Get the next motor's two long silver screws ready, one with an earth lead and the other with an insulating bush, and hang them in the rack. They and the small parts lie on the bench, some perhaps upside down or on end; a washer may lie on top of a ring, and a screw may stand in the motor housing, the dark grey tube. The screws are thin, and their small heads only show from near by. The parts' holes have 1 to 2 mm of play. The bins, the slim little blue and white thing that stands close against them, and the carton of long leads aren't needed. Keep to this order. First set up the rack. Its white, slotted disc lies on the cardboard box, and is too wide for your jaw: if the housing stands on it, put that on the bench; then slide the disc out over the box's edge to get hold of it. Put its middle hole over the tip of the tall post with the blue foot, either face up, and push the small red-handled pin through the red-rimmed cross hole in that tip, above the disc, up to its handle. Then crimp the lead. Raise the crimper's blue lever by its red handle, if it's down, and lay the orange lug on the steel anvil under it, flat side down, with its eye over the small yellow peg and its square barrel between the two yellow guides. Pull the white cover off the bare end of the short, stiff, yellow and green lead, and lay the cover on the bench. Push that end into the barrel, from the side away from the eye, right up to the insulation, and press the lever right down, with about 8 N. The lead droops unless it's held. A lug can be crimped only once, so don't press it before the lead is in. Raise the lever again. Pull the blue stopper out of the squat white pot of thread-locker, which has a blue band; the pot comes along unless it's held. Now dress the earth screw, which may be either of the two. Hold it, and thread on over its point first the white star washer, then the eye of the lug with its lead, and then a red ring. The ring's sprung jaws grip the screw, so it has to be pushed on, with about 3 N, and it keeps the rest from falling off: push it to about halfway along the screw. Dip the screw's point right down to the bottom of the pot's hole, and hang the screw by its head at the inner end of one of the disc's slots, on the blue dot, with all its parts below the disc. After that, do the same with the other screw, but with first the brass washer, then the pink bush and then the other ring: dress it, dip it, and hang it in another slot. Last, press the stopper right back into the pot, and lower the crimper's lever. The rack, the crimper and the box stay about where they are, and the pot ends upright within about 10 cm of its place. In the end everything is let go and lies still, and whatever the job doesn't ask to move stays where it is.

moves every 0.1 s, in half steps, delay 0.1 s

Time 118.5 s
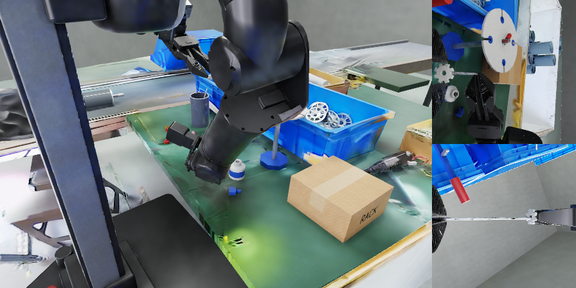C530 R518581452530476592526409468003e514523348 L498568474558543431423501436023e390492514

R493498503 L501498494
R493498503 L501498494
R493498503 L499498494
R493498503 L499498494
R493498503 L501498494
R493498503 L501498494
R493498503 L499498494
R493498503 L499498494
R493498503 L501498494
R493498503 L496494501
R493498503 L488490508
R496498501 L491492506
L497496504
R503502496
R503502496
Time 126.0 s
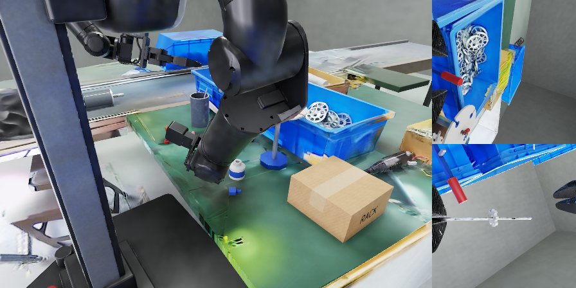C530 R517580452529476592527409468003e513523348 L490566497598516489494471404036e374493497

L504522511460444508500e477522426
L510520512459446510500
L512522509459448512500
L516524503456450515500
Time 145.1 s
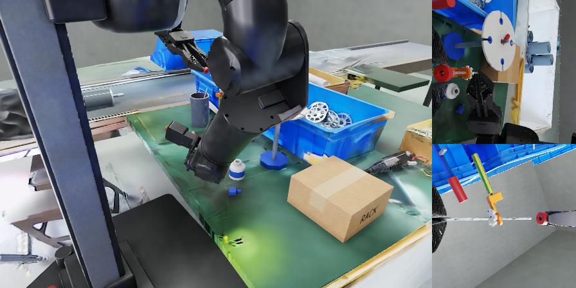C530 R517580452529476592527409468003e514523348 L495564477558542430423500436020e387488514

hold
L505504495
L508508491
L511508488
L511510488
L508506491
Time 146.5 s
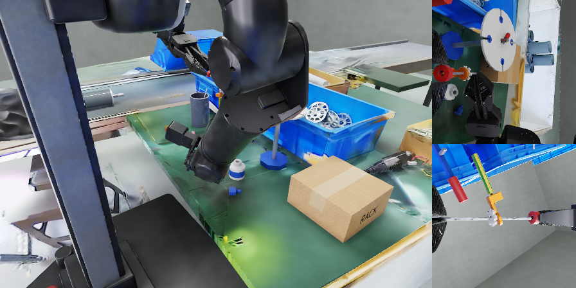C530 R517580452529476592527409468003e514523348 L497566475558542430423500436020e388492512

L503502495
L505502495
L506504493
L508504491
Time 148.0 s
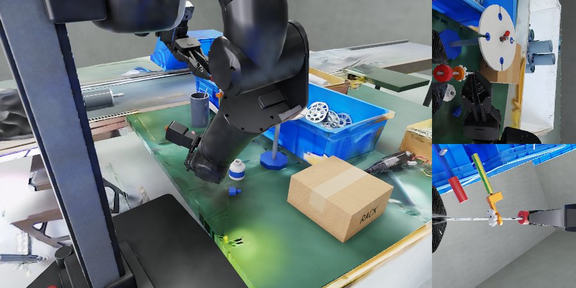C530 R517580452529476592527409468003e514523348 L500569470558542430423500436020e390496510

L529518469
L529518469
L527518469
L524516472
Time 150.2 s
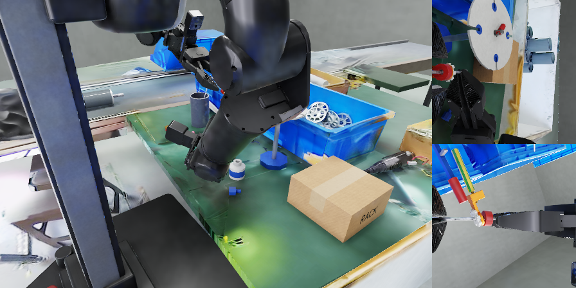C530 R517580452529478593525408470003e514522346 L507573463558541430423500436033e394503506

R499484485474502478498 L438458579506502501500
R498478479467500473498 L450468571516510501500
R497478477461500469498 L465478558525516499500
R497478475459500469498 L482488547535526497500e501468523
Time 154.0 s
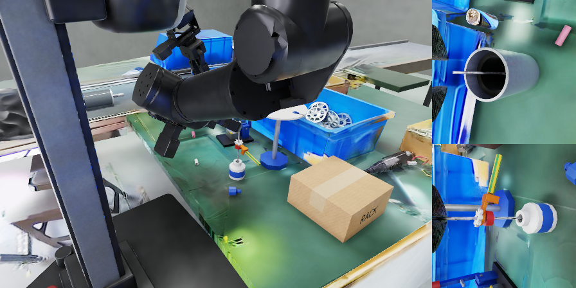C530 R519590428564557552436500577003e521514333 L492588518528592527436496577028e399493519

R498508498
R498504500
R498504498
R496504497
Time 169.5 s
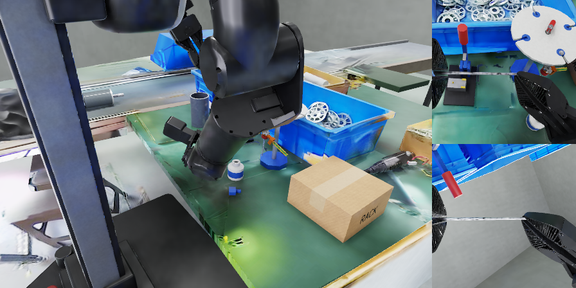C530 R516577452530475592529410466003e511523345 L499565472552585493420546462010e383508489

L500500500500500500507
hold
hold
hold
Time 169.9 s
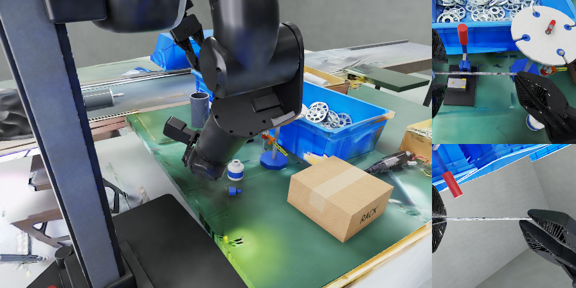C530 R516577452530475592529410466003e511523345 L499565472552585493420546462022e382507489

hold
L487486501
L477472503500498502500
R502504500 L463488513499496506500
R504510499498500498497 L457510520500494510500
R506516499496502497497 L444550533500492518505
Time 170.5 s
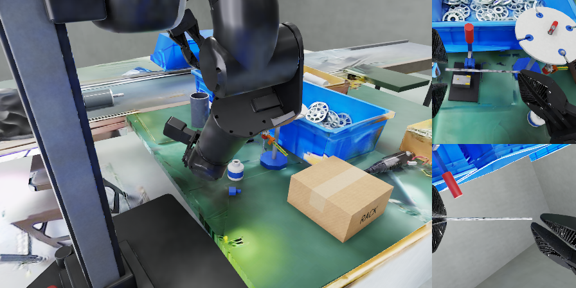C530 R516578453530475592529410466003e511523346 L494563474550587494420543459022e380505490

R505518497 L438578540499488522505
R502510498 L430598553502486529507e490498490
R502504498 L425604554502486531505e497506485
L428606552500484529507
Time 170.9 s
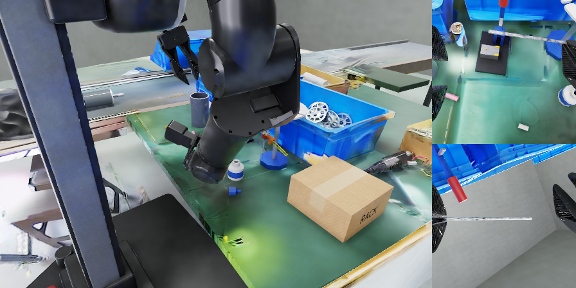C530 R516580452530475592527410467003e510524347 L482578482535594497417530453028e378503490

L426606552500484529505
L428602552500484529507
L432598553500484529505
L439588547499486524500
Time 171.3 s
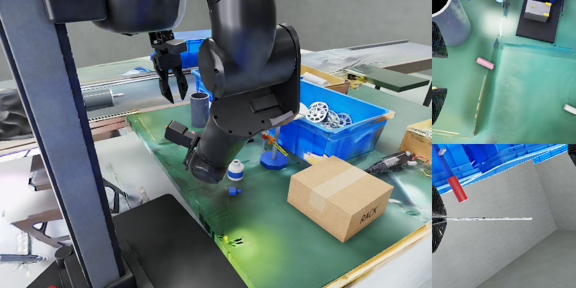C530 R517580452530475592528410467003e510524347 L467599492516599500419513443035e379505489

L445580540499488522500
L459562530501490516500
Re489500494 L469546520499492512500
Re489500494 L484524509499496506500
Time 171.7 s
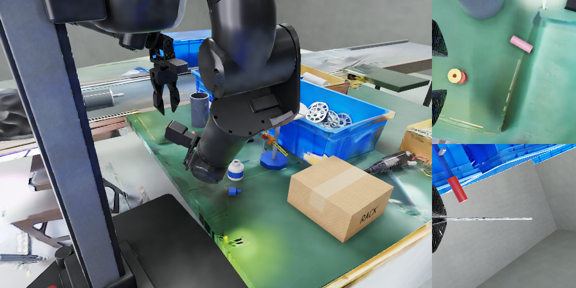C530 R517580452530475592528410467003e510524347 L457613500502600500423502437037e383509488

R500504498 L495508503
hold
hold
hold
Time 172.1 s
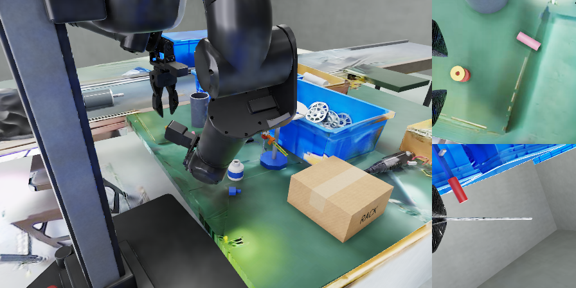C530 R517580452530476592528410467003e509524347 L456615501500600500423500436037e384509488

hold
hold
hold
hold
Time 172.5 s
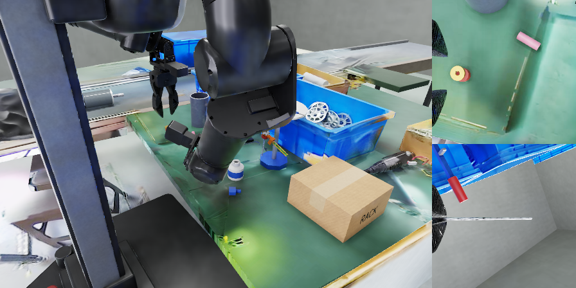C530 R517580452530475592527410467003e509524347 L456615501500600500423500436037e384510488

hold
L500520500
L500540500
L498550498
L498548500
L498534500
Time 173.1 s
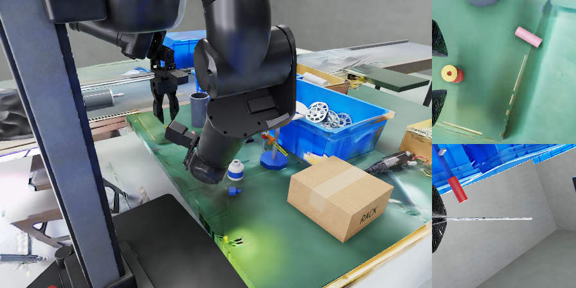C530 R517580452530475592528410467003e509524347 L456621501500600500423500436037e386512487

L500522502
L502510500
hold
L500500500500500500463
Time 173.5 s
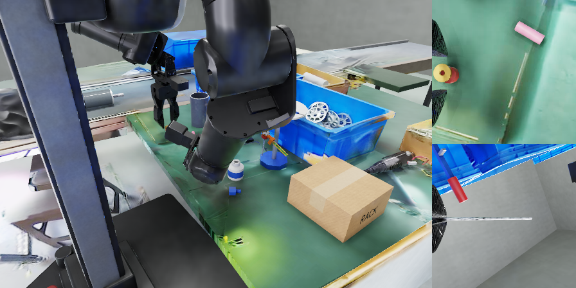C530 R517580452530475592528410467003e509524347 L456626501500600500423500436037e388513485

L500500500500500500463
L500500500500500500473
L500500500500500500480
L500500500500500500480
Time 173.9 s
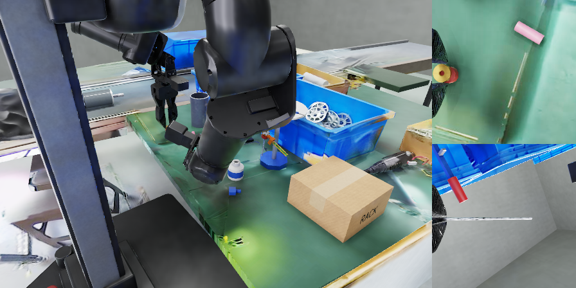C530 R517580452530475592528410467003e509524347 L456626501500600500423500436021e388513486

L500500500500500500480
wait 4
L502482498498500500490
L505464497496500497490
L517440495490500490490
L525424489483500484490
L537406487478502479490
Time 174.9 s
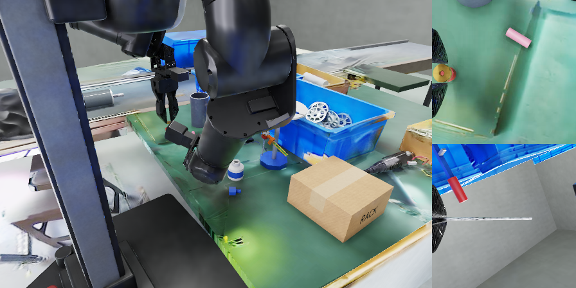C530 R517580452530475592528410467003e509524347 L459618498505600493423499436021e385510487

L544398483472502476490
L555392483467500471490
L557390481464500468490
L559390482464500466490
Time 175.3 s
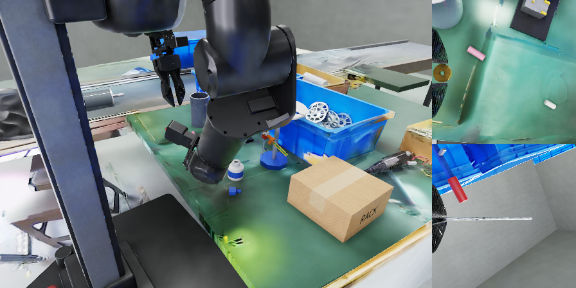C530 R517580452530475592528410467003e509524347 L469598491523592470423498437021e379503491

L561394480462498466490
L564400477461498463490
L562408476460498465490
L560422478462498467490
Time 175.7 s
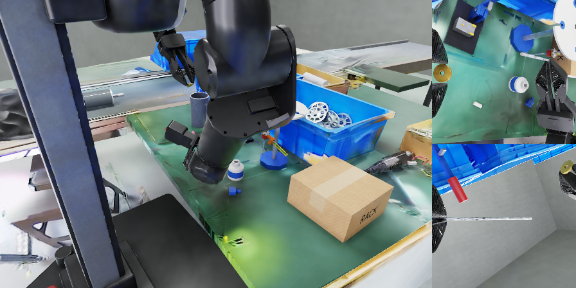C530 R517580452530475592528410467003e509524347 L482576484544571445422499437021e377503489

L557434479465498470490
L545460481474498478490
L537478477481500484490
L527494477488500491490
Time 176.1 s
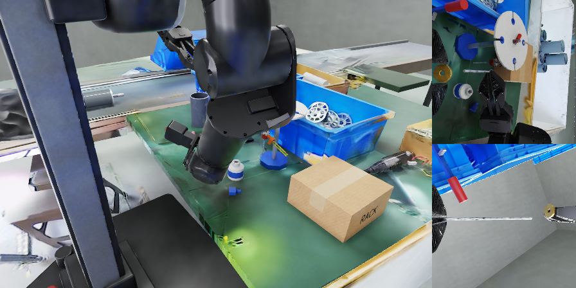C530 R517580452530475592528410467003e509524347 L492564480556548432423500436021e382508487

L521504480495500495490
L511504488
L503502496
hold
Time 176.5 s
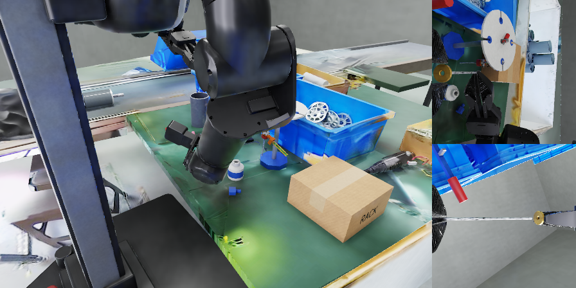C530 R517580452530475592528410467003e509524347 L496564476557543430423500436021e384511485

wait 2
L505504495
L511508488
L508506489
L503502495
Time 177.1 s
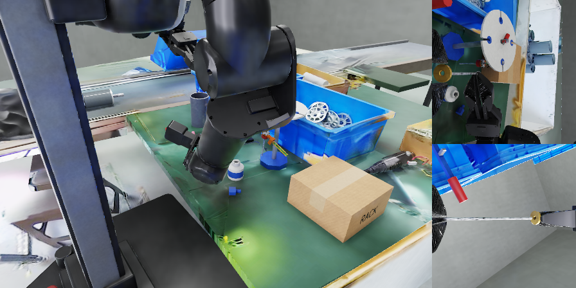C530 R517580452530475592528410467003e509524347 L497565475557543430423500437021e385512485

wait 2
L500502498
L503502496
L503502496
L503502496
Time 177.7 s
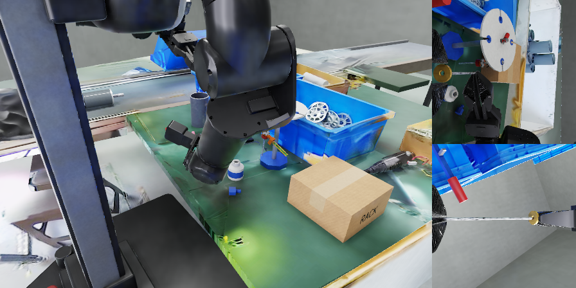C530 R517580452530475592528410467003e509524347 L497565475557543430423500437021e386512484

L503502496
L503504496
L505504495
L506506493
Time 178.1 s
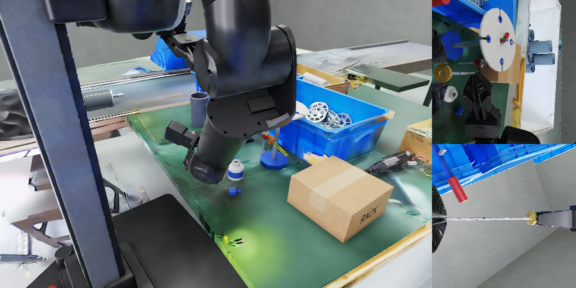C530 R517580452530475592528410467003e509524347 L498566474557543430423500437021e386512484

L503504495
hold
hold
hold
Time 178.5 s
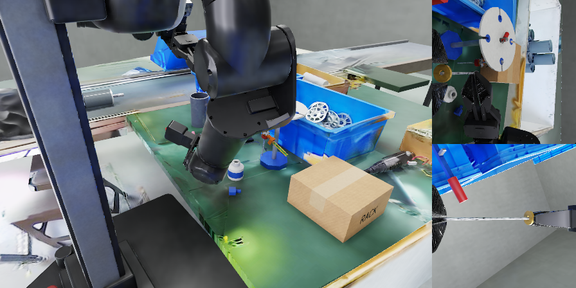C530 R517580452530475592528410467003e509524347 L499566473557543430423500437021e387513484

L506504493
L511508486
L522516472
L531522461
L531522458
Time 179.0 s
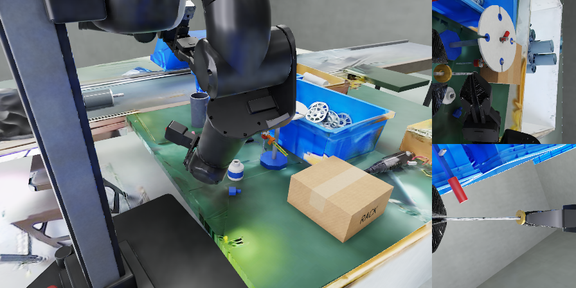C530 R517580452530476592528410467003e509524347 L501568471558543431423501436021e388514483

L531520461
L517512479500500500516
L506502493500500500516
L500500500500500500514
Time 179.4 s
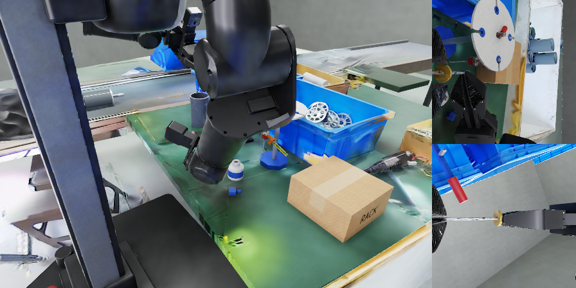C530 R517580452530476592528410467003e509524347 L506572464558543430423500436026e392517480

L500500500500500500506
hold
hold
hold
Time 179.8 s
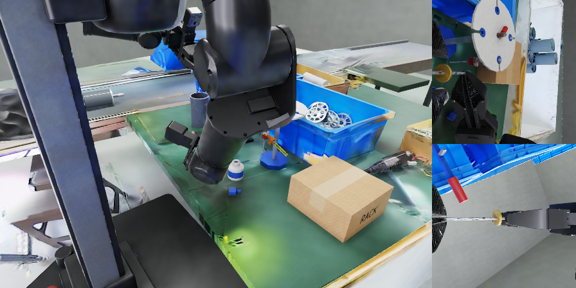C530 R517580452530476592528410467003e509524347 L506572464558543431423500436035e391517481

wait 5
L483486521
L467474542
L450466561504502501500
L445462566508502502500
L451474557521508506500
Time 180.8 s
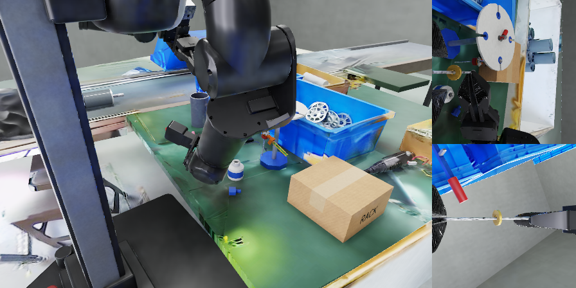C530 R517580452530476592528410467003e509524347 L500567472557543430422501437035e387513484

L460488543530514510500
L465516531542520513494
L465542529550524515494
L466572524554526515491
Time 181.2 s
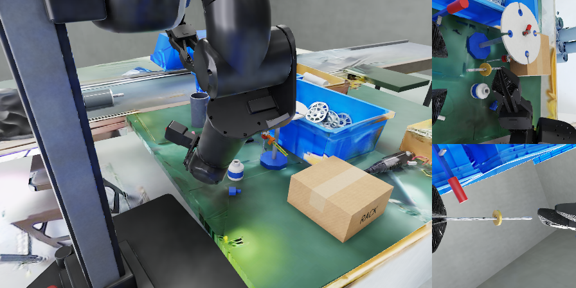C530 R517580452530476592528410467003e509524347 L492568481546564439416509447033e383507491

L468592524554526517493
L468606518548524516492
L472610517544522515495
L473614513536518514500
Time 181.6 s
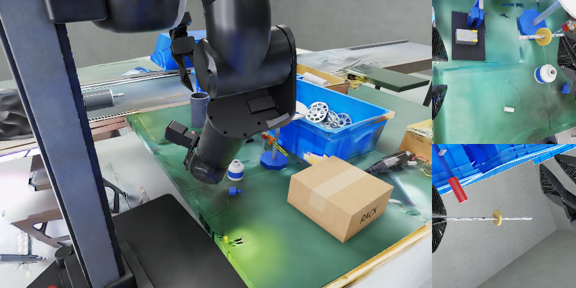C530 R517580452530476592528410467003e509524347 L485587487529588462407516467024e385505496

L480610510530516510500
L481600504525514509500
L485588501519510508500e527532477
L490568500513506507500e523526478
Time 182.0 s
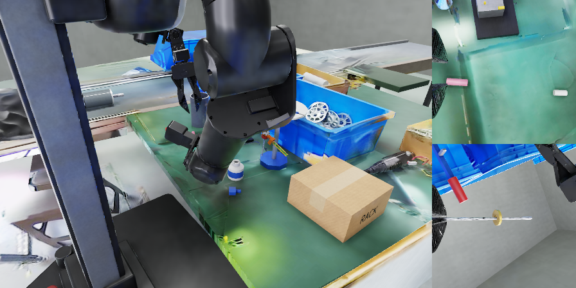C530 R517580452530476592528410467003e509524347 L481608491519596480403515480022e390509495

L492552498509504504500
L498528502
L498510500
hold
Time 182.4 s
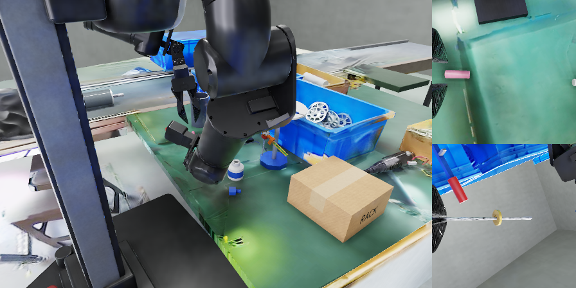C530 R517580452530476592528410467003e509524347 L480617491516598486402514484022e393513492

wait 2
L502520498
L505538497
L504548493
L503550495
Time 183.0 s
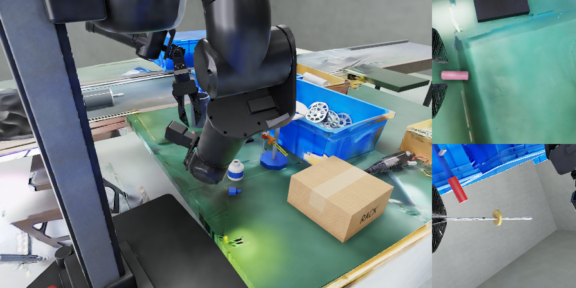C530 R517580452530476592528410467003e509524347 L481621491517598486402514484022e395514492

L501536496
L498522498
L500510500
L500504500
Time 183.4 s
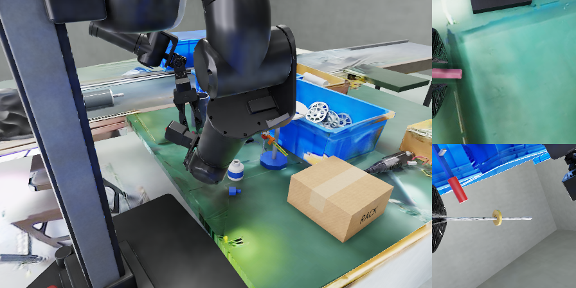C530 R517580452530476592528410467003e509524347 L481627490517598486402514484022e398517490

L500502500498500500478
L500500498498500500478
L500500500500500500485
L500500502500500500490
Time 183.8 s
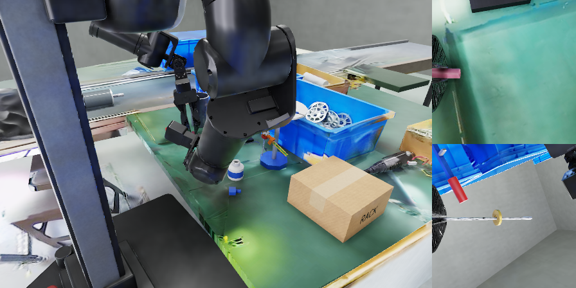C530 R517580452530476592528410467003e509524347 L481628490517597485402514484011e399517490

L500500500500500500490
L500500500500500500490
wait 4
R494506507493504494497 L500482500
R489514514488510489497 L502464502500498502490
R479522524481518486498 L504442509501496504490
R473528531477522485497 L509430514503494505490
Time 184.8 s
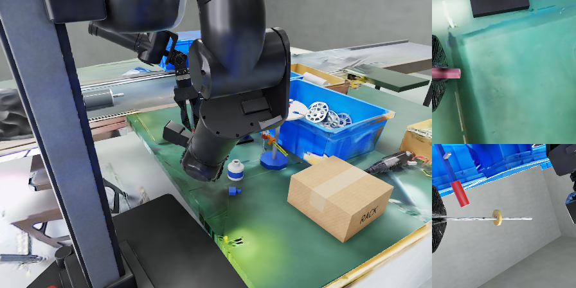C530 R516583454534480592520406472003e505524347 L481623490515598485402513483011e397516491

R469526530476524487498 L517412518503488505490
R472526527476524489497 L518402520503486507490
R479520522481518492497 L525396526505484507490
R484516517487514493497 L528394530507482508490
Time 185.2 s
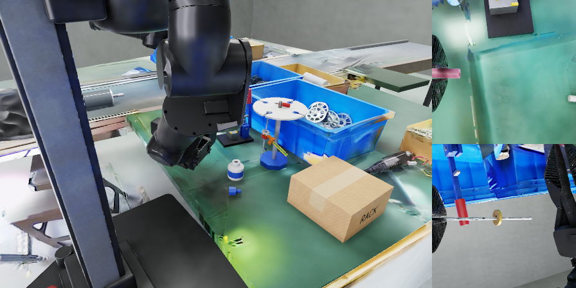C530 R511587460546490588508401485003e495526351 L483608493511599487403508476011e395514492

R495512505493508496497 L535406530505480507490
R496506501 L535420528505482507490
R503504496 L531444517505486505490
R503504496 L530464504504488503490
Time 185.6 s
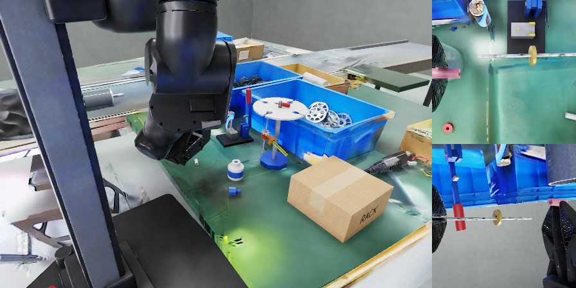C530 R509589462551493586505401490003e490527355 L487590499504600492407501463011e400516493

R503504496 L521486488500494502490
R502504498 L518496481
L507500487e512498511
L504500493e505494513
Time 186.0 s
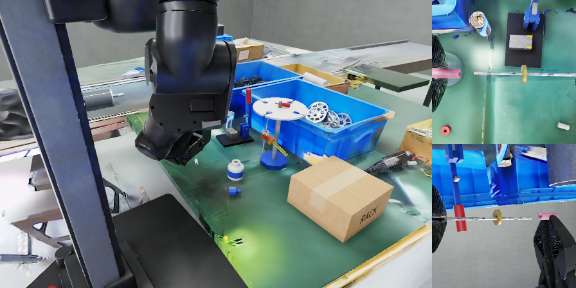C530 R509589462551494586505401490003e490527355 L492586498503600494409500458011e405518493

L500500502
hold
hold
hold
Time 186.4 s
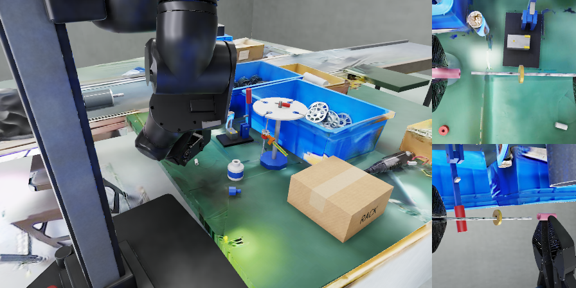C530 R509590462551494586505401490003e490527355 L492586498503600494409500459011e406518494

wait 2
L506500491
L512500480
L512500482
L506500491e509500506
Le504496509
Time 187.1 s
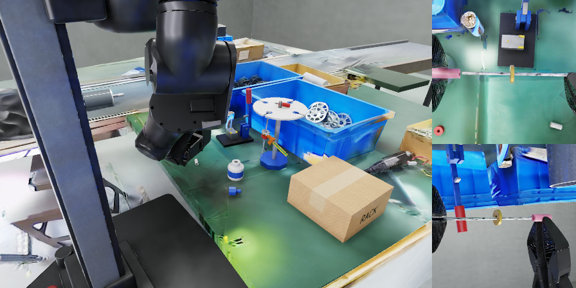C530 R509590462551494586505401490003e490527355 L493586495503600493409500459011e407518493

hold
hold
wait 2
L504498501
L504500499
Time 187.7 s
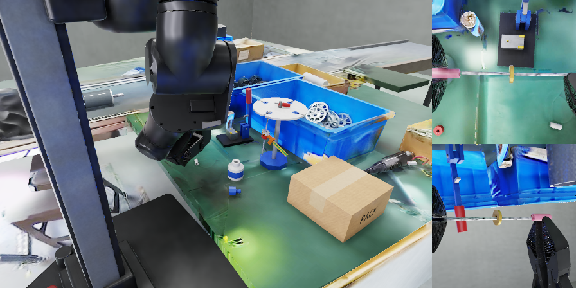C530 R509590462551494586505401490003e490527355 L494586495503600494409500459011e408518495

L503500496e508492518
L501502494e508490520
L500500498
L502502492
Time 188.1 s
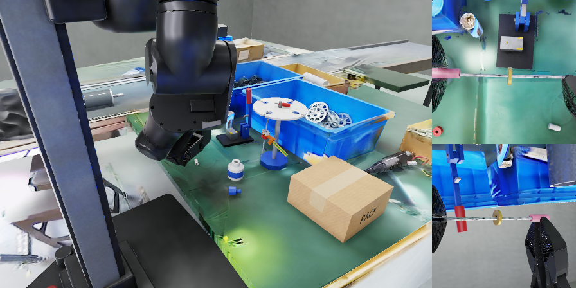C530 R509590462551494586505401490003e490527355 L494586495503600494409500458011e408517497

L504502491
L504500491e510496510
L503500495e508496512
hold
